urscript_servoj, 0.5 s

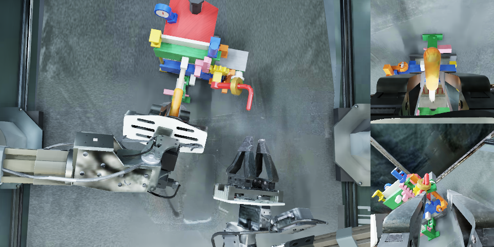R joints 30 27 9 -62 118 172, 3 -129 213, 99 -16 -5, -16 -78 -60, 28. L joints -5 16 4 33 69 85, 79 26 151, 49 -11 -87, 21 98 0, 19. Camera 2 -2 719, 8 1 -100, -1 -100 -1
servoj([0.5299, 0.4683, 0.1619, -1.0761, 2.0647, 2.9960]) # right
rq_move(136) # right
servoj([-0.0912, 0.2729, 0.0770, 0.5693, 1.2069, 1.4899]) # left
rq_move(176) # left

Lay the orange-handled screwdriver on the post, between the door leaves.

rq_move(132) # right
servoj([-0.0619, 0.2836, 0.0704, 0.5729, 1.1927, 1.5064]) # left
rq_move(255) # left
